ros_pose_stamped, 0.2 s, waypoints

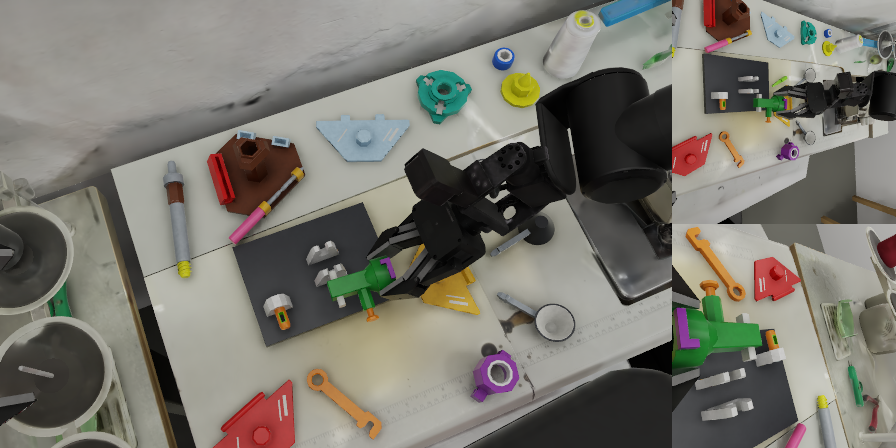R 307 -89 78, -6 79 -61, 96 -12 -25, 45. L 318 225 336, -6 -71 -70, -100 8 0, 107. Camera 148 47 799, 32 -14 -94, -39 -92 0
right_pose: {position: {x: 0.3074, y: -0.0893, z: 0.0778}, orientation: {x: -0.706, y: -0.552, z: -0.245, w: 0.370}}
right_gripper: {position: 0.0454}
left_pose: {position: {x: 0.3182, y: 0.2248, z: 0.3362}, orientation: {x: 0.625, y: -0.679, z: 0.260, w: 0.284}}
left_gripper: {position: 0.1066}

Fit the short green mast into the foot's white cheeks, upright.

right_pose: {position: {x: 0.3485, y: -0.0940, z: 0.0720}, orientation: {x: -0.683, y: -0.568, z: -0.250, w: 0.384}}
right_gripper: {position: 0.0000}
left_pose: {position: {x: 0.3181, y: 0.2247, z: 0.3363}, orientation: {x: 0.625, y: -0.679, z: 0.261, w: 0.283}}
